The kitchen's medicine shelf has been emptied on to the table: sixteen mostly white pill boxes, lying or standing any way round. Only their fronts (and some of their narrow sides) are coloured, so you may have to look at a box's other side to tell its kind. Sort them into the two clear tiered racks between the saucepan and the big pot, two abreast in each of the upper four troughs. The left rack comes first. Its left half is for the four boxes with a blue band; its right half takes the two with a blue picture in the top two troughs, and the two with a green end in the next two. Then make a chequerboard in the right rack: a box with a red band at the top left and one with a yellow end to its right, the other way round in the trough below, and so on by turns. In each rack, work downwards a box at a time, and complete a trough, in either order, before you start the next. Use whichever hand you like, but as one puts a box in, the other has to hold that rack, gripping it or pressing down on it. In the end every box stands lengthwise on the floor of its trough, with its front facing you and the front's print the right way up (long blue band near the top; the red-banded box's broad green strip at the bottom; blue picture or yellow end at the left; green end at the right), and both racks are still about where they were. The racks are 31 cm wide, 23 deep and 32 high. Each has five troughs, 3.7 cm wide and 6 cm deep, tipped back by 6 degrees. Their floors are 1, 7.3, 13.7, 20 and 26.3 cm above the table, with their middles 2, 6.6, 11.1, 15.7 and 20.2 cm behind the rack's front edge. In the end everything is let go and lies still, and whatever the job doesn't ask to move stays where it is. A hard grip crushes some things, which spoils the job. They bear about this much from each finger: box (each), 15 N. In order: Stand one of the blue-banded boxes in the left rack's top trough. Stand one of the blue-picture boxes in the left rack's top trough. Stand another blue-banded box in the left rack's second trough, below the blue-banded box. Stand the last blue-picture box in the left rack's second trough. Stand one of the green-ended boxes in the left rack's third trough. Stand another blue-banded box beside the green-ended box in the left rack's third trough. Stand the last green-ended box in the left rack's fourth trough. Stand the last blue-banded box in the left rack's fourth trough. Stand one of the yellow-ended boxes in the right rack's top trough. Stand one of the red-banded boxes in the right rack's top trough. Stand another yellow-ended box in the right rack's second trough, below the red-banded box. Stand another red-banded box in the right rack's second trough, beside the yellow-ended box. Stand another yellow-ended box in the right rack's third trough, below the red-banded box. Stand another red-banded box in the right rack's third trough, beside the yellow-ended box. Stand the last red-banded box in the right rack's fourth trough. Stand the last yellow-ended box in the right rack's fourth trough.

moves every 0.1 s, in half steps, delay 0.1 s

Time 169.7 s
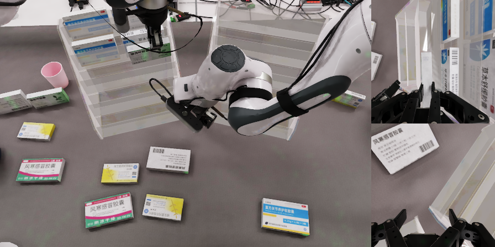C559 R500686370473594521426466558088e609565318 L477634398486597520476477594019e411546293

L498498498
hold
hold
L500502504
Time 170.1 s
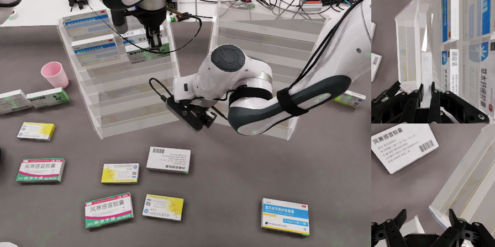C559 R500686370473594521426466558088e609564318 L476634397486597521477477594019e410545292

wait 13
R502506498
R502512498
R502516498
R498518498
R496518498
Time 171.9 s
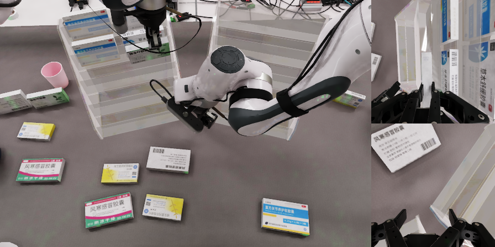C559 R501687370474594521425467558088e609564318 L476634398486597521477476594019e410545292

R492518498
R492522498 L500514500
R490524500 L500526500
R488522500 L502536498
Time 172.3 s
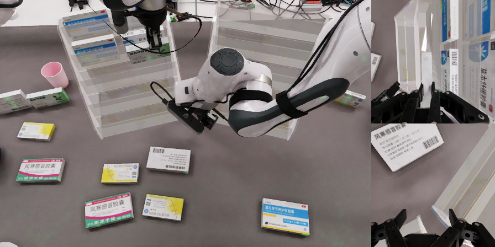C559 R501688370475594521425467557088e608564318 L476635398486597521477476594019e411546292

R490522500 L500542496502500502500
R490522498 L500542494e514506494
R492520498 L498538490e512502490
R492522498 L498530488
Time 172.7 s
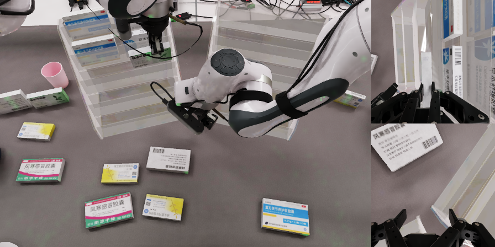C559 R501688370474594522425466557088e608565318 L476641399485596522478475594019e413548293

R492520498 L500520486
R494520498 L498516486
R496520498 L498516486
R498520496 L498520486
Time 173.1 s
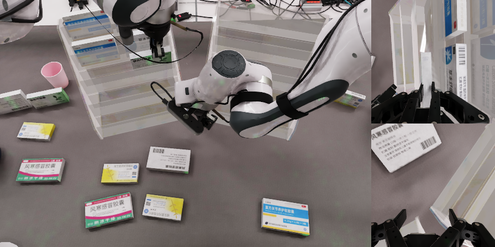C559 R500689370473594522426465557088e608565318 L477643399484596522479475594019e414548293

R498520496 L498522486
R498520496 L498520486
R498520496 L498514486
R498520496 L498508486
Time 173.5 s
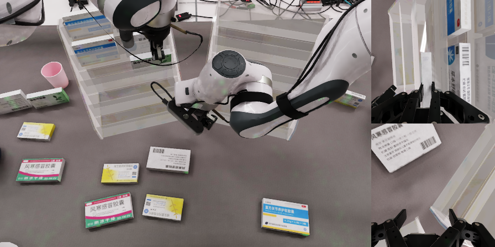C559 R500689370473594522426465557088e608565318 L477646399484596522479475594019e414549293

R498520496 L498504486
R498520496 L498504486
R498520496 L498504486
R498520496 L498502488
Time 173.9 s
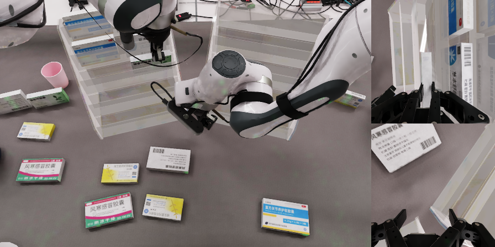C559 R500689370473594522426465557088e608565318 L477647399484596523478474594019e415549293

R498520496 L498498488
R498520496 L498494490
R498520496 L500492492
R498520496 L500494494e504496490
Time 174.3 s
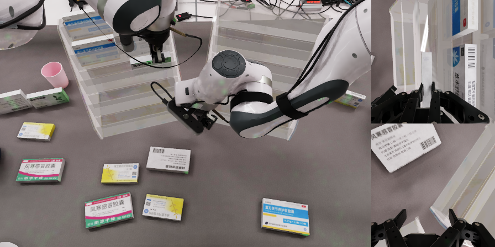C559 R500689370473594522426465557088e608565318 L476647398485596522477475594019e415548292

R498520496 L500496496
R498520496
R498520496
R498520496
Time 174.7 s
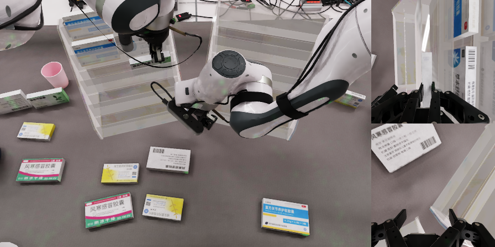C559 R500689370473594522426465557088e608565318 L476646397485596522476475594019e415548291

R498520496 L500502502
R498520496
R498520496
R498520496
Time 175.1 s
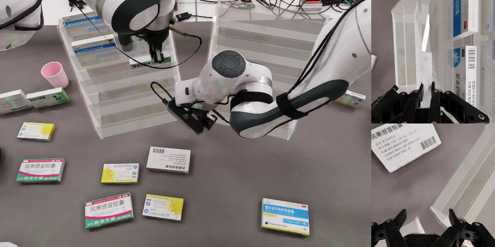C559 R500689370473594522426465557088e608565318 L476646397485597521477475594019e415548291

R498520496
R498520496
R498520496
R498520496
R498520496
R498520496
R498520496
R498520496 L502502502500502500507
R498520496 L502502502500502500507
R498520496 L502502502500500500506
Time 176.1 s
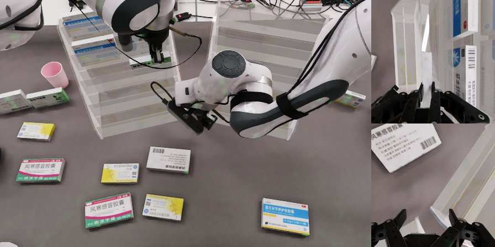C559 R500689370473594522426465557088e608565318 L476646397485597521477476594026e415548291

R498520496
R498520496
R498520496
R498520496
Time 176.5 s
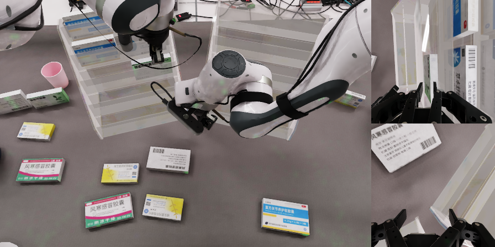C559 R500689370473594522426465557088e608565318 L476646397485597521477476594026e415548291

R498520496
R498520496
R498520496
R498520496
R498520496
R498520496 L494464492498508502500
R498520496 L488430480496514502500
R498520496 L462428468492528506500
R498520496 L432434456490540508500
R498520496 L408454450488548510500
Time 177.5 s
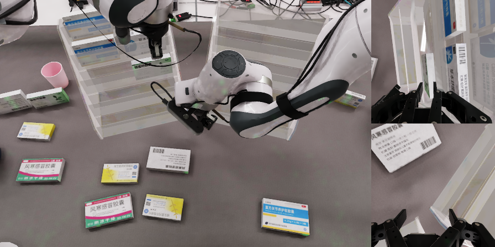C559 R500689370473594522426465557088e608565318 L476639397487597522488477597026e412545289

R498520496 L392472444486550512500
R498520496 L386486444488552512500
R498520496 L386490446490552510500
R498520496 L388492450492554510500
